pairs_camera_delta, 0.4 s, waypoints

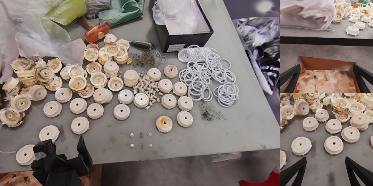R -204 145 403, -28 -47 84, 95 -25 18, 73. L -447 371 314, -10 -74 67, 100 -7 7, 98. Camera 510, 7 -38 -92

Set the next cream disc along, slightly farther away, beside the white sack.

R: position x=+15 y=-9 z=+17 rotation rx=-1.2 ry=+1.5 rz=+2.9 grip=+1
